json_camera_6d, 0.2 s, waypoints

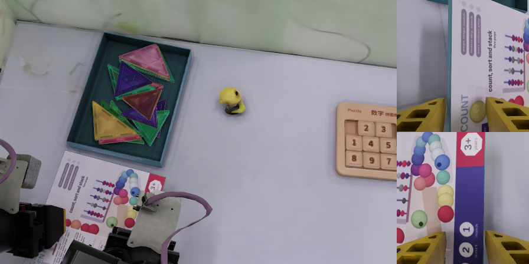R -88 161 734, -14 -17 97, 94 28 19, 33. L -224 124 735, 39 -7 92, 92 3 -39, 34. Camera 817, 0 -35 -94
{"right": {"position": [-0.088, 0.161, 0.734], "rotation": [0.301, -0.946, -0.125, 0.943, 0.275, 0.187], "gripper": 0.033}, "left": {"position": [-0.224, 0.124, 0.735], "rotation": [0.007, -0.997, -0.074, 0.919, 0.035, -0.392], "gripper": 0.034}}

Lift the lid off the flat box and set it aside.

{"right": {"position": [-0.108, 0.160, 0.737], "rotation": [0.385, -0.912, -0.143, 0.895, 0.331, 0.301], "gripper": 0.034}, "left": {"position": [-0.215, 0.143, 0.755], "rotation": [0.023, -0.997, -0.073, 0.891, 0.053, -0.451], "gripper": 0.034}}
